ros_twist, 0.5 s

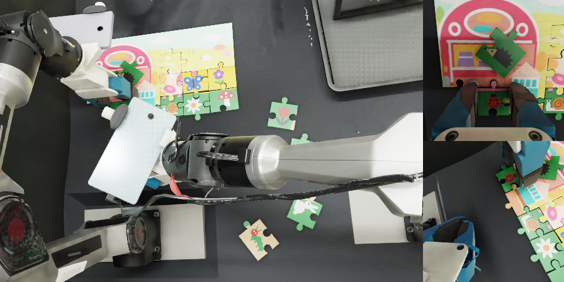R 128 225 30, 20 58 -79, 88 -47 -12, 0. L 273 280 19, 10 0 -99, -4 -100 0, 46. Camera 1 0 703, 23 14 -96, -9 -98 -16

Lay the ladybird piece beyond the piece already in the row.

right_twist: {linear: {x: 0.000, y: -0.001, z: -0.001}, angular: {x: 0.00, y: 0.00, z: 0.00}}
right_gripper: {position: 0.000}
left_twist: {linear: {x: 0.002, y: 0.000, z: 0.000}, angular: {x: 0.00, y: -0.01, z: 0.00}}
left_gripper: {position: 0.061}
